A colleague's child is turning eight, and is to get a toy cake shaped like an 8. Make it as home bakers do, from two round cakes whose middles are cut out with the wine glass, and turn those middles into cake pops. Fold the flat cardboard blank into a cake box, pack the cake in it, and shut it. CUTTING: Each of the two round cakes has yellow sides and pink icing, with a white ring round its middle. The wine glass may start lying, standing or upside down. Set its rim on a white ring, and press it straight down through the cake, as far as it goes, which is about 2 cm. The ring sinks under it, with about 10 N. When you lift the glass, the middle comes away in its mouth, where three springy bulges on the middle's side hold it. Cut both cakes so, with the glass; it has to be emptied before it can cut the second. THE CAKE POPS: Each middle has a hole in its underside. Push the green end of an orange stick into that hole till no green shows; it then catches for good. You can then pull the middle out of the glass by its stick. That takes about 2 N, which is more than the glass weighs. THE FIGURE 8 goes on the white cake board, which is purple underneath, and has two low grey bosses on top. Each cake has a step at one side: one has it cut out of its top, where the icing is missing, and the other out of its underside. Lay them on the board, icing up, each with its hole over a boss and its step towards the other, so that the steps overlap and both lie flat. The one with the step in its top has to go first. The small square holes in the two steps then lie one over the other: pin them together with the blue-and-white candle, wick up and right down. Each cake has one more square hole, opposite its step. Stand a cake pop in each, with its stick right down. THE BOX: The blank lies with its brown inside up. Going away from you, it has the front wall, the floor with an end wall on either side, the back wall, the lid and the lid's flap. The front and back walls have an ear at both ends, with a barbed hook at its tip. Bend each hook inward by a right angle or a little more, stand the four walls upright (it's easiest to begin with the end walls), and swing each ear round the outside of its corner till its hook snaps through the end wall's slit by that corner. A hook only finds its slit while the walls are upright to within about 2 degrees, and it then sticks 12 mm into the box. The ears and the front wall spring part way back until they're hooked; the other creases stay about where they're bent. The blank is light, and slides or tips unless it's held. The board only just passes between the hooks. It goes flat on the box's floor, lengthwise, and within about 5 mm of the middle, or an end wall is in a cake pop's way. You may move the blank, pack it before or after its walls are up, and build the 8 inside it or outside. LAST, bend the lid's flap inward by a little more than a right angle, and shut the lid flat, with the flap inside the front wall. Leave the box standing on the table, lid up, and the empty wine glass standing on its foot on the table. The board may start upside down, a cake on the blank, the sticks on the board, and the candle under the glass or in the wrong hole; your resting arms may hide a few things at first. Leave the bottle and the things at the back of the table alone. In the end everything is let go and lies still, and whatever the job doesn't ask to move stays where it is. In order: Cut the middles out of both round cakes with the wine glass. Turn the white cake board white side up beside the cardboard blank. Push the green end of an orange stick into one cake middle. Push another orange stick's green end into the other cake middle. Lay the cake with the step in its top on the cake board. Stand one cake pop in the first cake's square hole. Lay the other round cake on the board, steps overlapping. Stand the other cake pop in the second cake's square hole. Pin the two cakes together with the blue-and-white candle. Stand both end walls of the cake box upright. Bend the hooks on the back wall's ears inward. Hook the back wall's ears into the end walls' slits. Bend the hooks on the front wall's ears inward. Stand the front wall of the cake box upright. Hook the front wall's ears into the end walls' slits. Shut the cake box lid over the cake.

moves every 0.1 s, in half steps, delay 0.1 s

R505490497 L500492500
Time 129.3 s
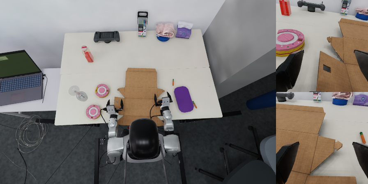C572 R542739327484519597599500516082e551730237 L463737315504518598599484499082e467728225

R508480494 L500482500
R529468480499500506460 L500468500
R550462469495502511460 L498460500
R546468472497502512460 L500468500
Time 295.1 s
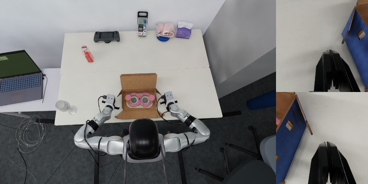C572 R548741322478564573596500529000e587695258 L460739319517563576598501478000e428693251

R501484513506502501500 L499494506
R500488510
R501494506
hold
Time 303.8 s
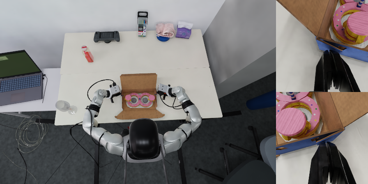C572 R535739327434573517525500597000e578694276 L471739326565573522531501405000e436694270

R481500493499496506500 L520500492499506496500
R479498493499494506500 L520500492499506494500
R481498493499494506500 L518500492499506494500
R481500493499494506500 L518500492499506494500
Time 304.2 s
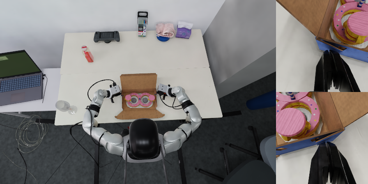C572 R535739327434573517525500597000e578694276 L471739326565573522531501405000e436694270

R485498494499496506500 L516500493499504496500
R489498495 L511498496
R491498496 L511498496
R493498496 L511498496
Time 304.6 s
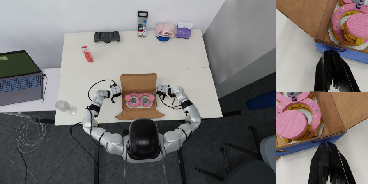C572 R534739327433572517524500597000e577694276 L472739325565572522531501405000e436695270

R491498496 L511498496
R491498496 L511498496
R491498496 L511498496
R491498496 L511498496
R491498496 L511498496
R491498496 L511498496
R491498496 L511498496
R500498498 L503498497
R508498500 L494498499
R524498504 L477498501
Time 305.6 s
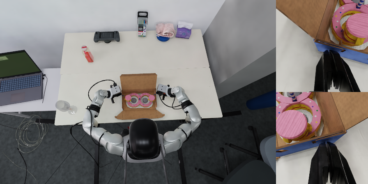C572 R534739327432572516524501597000e577694276 L472739325566572521530501405000e436695270

R537498509 L462498505
R553500486 L449502482
R562506461503506495500 L443506456501494502500
R557504452503506495500 L451502447
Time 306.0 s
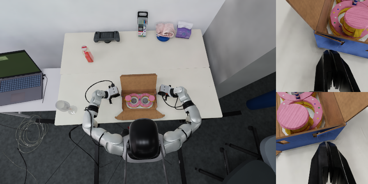C572 R539739324430570513521503598000e579694274 L468740322568571518527498404000e435695268

R537498449504504499500 L470494446
R532498442 L473496440
R533500438503504497500 L472498434
R529498437505502497500 L478496435
